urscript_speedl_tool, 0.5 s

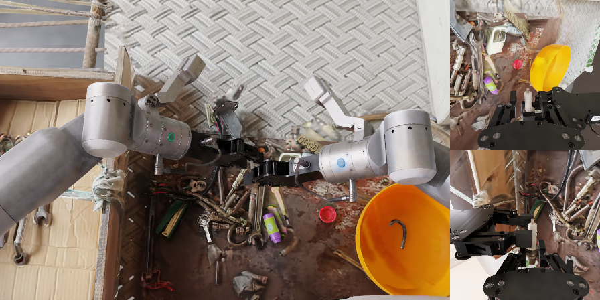R 50 811 212, -74 67 1, 67 74 -1, 16. L 36 804 243, 75 67 -1, 67 -75 -2, 32. Camera 988, 0 95 31, 100 0 0

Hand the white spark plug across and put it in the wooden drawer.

speedl(in_tool([0.000, 0.000, 0.000, 0.01, 0.00, 0.00]), a=5) # right
rq_move(255) # right
speedl(in_tool([0.000, 0.001, 0.015, 0.00, 0.00, 0.00]), a=5) # left
rq_move(135) # left
